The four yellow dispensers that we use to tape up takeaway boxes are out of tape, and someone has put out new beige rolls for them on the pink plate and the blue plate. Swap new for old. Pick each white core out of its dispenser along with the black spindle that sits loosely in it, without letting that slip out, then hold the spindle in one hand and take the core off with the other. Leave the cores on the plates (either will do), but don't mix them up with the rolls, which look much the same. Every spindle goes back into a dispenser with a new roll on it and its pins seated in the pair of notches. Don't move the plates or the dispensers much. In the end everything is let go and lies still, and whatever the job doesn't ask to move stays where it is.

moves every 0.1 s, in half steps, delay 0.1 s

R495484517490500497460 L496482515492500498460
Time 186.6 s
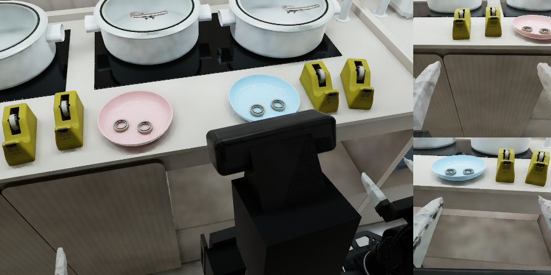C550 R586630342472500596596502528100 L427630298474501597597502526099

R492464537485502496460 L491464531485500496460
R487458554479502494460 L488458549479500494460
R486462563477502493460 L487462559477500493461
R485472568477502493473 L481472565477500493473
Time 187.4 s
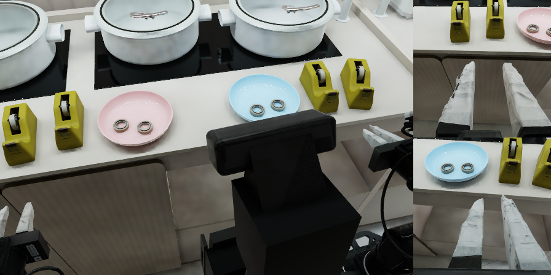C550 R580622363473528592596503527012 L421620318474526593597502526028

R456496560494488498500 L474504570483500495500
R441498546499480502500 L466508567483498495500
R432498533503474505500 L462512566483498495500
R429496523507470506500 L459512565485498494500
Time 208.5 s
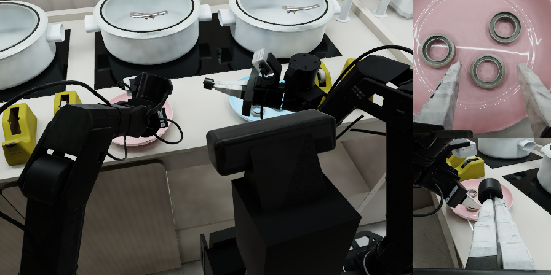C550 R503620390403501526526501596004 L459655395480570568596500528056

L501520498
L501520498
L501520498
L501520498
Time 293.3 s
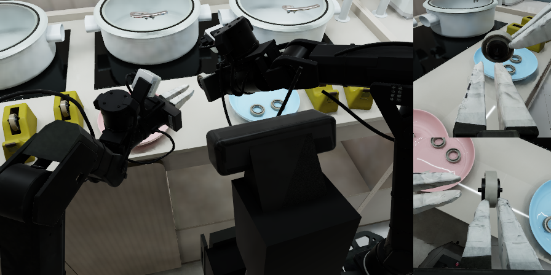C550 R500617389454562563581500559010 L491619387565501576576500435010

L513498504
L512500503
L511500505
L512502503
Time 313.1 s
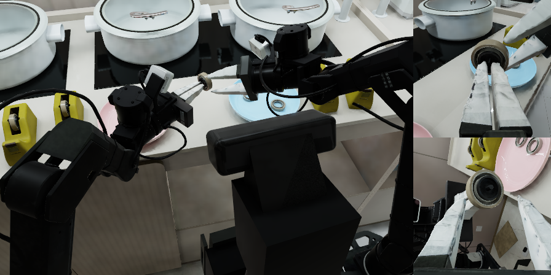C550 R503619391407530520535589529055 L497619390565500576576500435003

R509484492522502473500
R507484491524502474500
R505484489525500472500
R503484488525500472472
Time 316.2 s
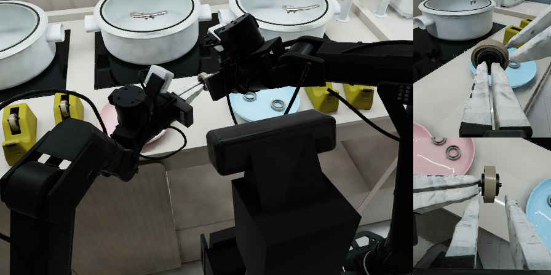C550 R501616388453563562579500561028 L497619390565500576576500435003

R495506509
R498500506
R499498504
R499498504
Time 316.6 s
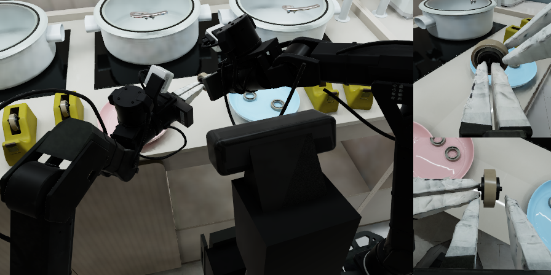C550 R501617389453563562579500561028 L497619390565500576576500435003

hold
hold
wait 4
R500500500502500501473
R500500500502500501472
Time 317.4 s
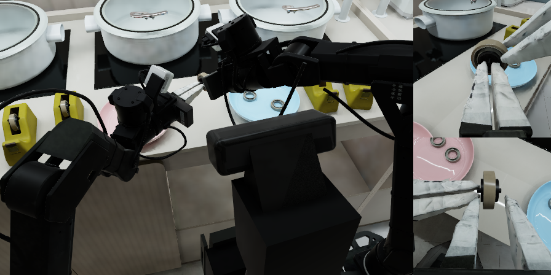C550 R500616390452562562579500561014 L497619390565500576576500435003

R502500499500500500486
R502500499498500499491
R502500501500500500491
R502500499500500500491
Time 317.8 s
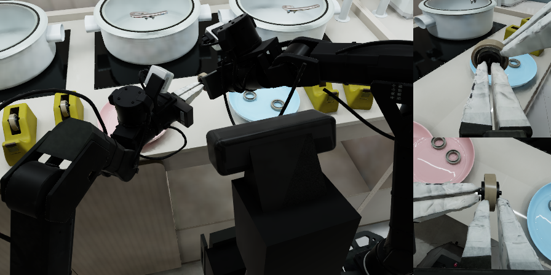C550 R500617390452562562579500561010 L497619390565501576576500435003

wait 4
L500500500500500500514
L500500500500500500514
L500500500500500500511
hold
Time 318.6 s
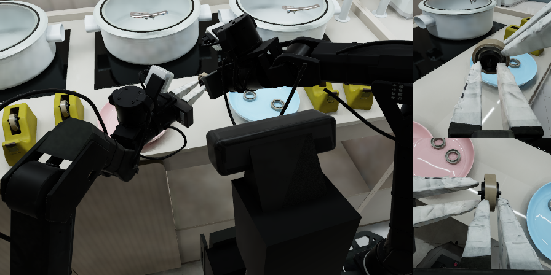C550 R500617390452562562579500561010 L497619390565501576576500435016

hold
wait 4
R521504512498504499491 L495500496
R542506522498506499491 L491500493
R560508532498510499491 L490502493
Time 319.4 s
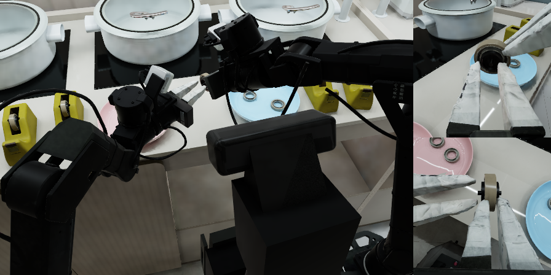C550 R503617391453563562580500560010 L497619389565500576576500435017

R564508533498512499491 L488500492
R565510533497512497491 L488498492
R565510535497512497491 L488498490
R565510533496512499491 L490498493
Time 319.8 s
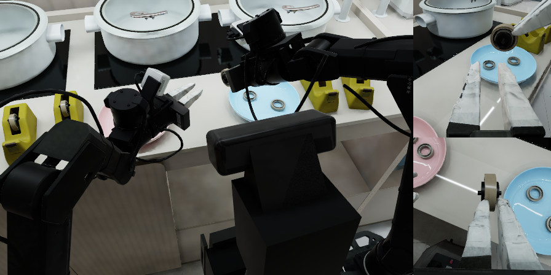C550 R516619398459565564585501553010 L495619388565501576576500435017

R567510534498510499491 L490500493
R567508534498510499491 L490500493
R567510534496512499491 L491500493
R565508533497512497491 L493498496
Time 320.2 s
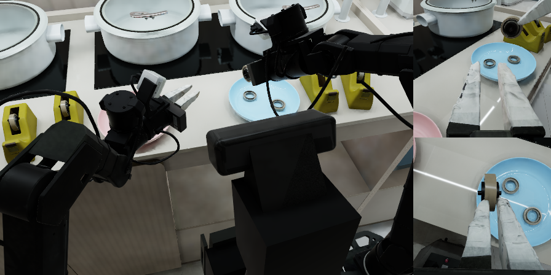C550 R527621403463566565588501548010 L493619387565501576576500435017

R565510533497512497491 L493498496
R565510533498512499491 L493500496
R565510533498512499491 L493500496
R565510533496512499491 L493500496
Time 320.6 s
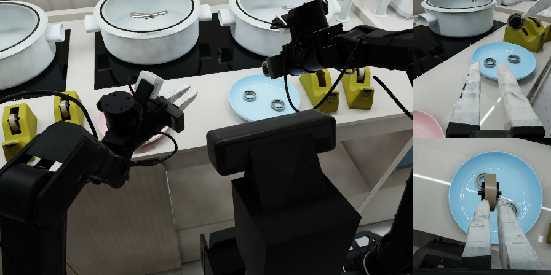C550 R540623410469568567591501541010 L492619386565501576576500435017

R565510533496512499491 L493500496
R567512536497512497491 L495500496
R565514535497512497491 L495500496
R565514535496512499491 L495500496
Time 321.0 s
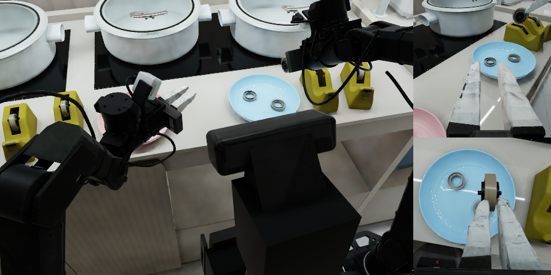C550 R552624416475569568594501534010 L491619386565501576576500435017

R565512535496512499491 L495498496
R567512536496512499491 L495498496
R565512535496512499491 L495500496
R565514535497512497491 L496500499
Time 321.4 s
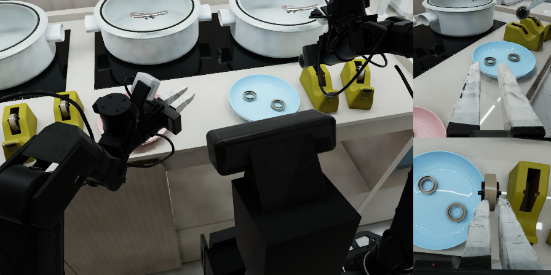C550 R565626422480570568596501527010 L491619385565500576576500435017

R562514532497510497491 L496500499
R540512522496506499491
R532514518498506499491
R530518519498506499491
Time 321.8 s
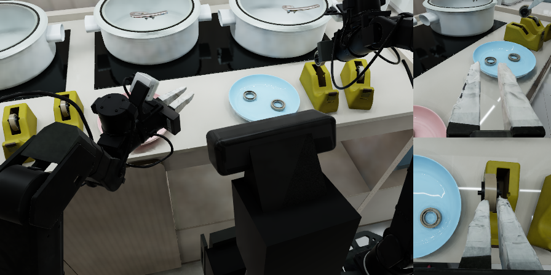C550 R575628427485572568598500521010 L490619385565500576576500435017

R531522517496506499491
R525520515498506499491 L499500498
R512518510
R505518505
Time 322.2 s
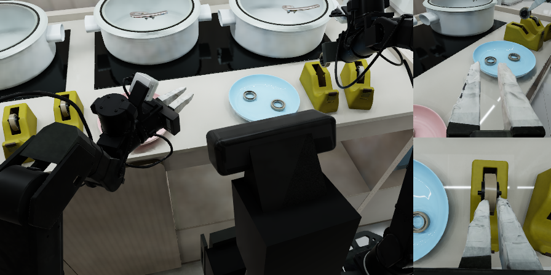C550 R580630430488572568599500517010 L490619385565501576576500435017

R502522501496502499491
R502522501
R502522501
R502522501
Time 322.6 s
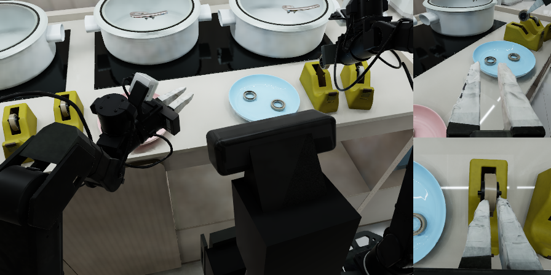C550 R580633430488573567599500517010 L490619385565501576576500435017

R501518502
R499512502
R499506502
R501504502
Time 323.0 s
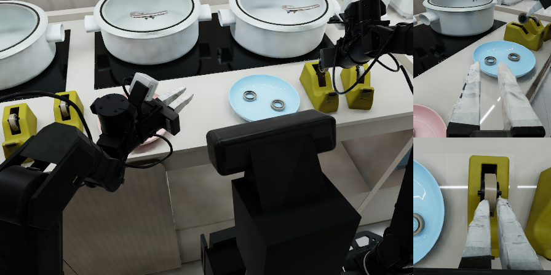C550 R580635430488573567599500517010 L490619385565501576576500435017

R501504502
R499504502
hold
hold
hold
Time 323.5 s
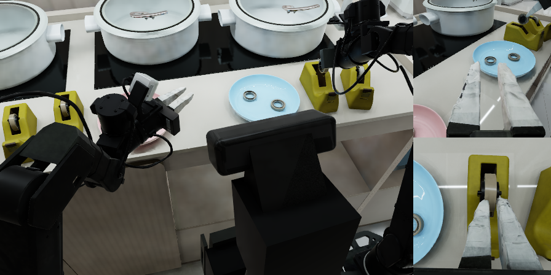C550 R580636430489574567599500516010 L490619385565501576576500435017

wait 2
R502504501
R502508501
R500510500
R500514500
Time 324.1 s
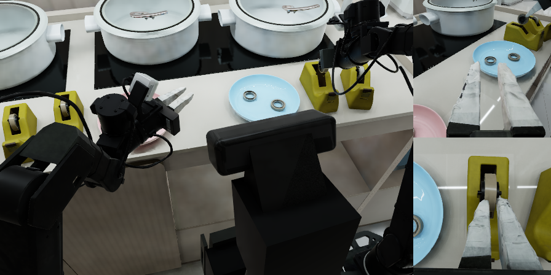C550 R580637430489573567599500516010 L490619385565501576576500435017

R500512500
R501512498
R501508498
R500504500
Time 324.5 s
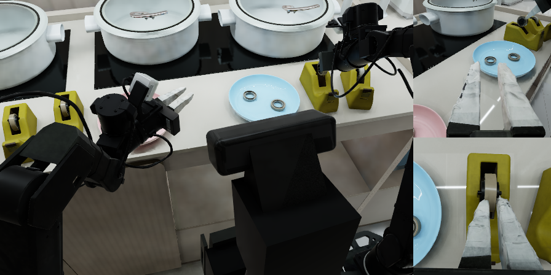C550 R580638430489573567599500516010 L490619385565501576576500435017

hold
hold
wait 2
R500506500
R500512500
